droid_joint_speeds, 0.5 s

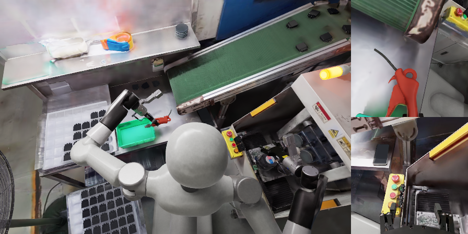R joints -71 31 83 -127 50 34 54, 252 -433 243, 76 29 -58, 37 -93 2, 69. L joints -71 60 70 -92 -42 68 -62, 410 198 142, -4 -48 -88, -75 -57 34, 21. Camera -117 42 1224, 47 3 -88, 5 -100 -1

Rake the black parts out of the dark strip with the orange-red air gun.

[0.00, 0.00, 0.00, 0.00, 0.00, 0.00, 0.00, 0.00, 0.14, 0.18, -0.25, 0.20, -0.85, 0.00, 0.60, 1.00]
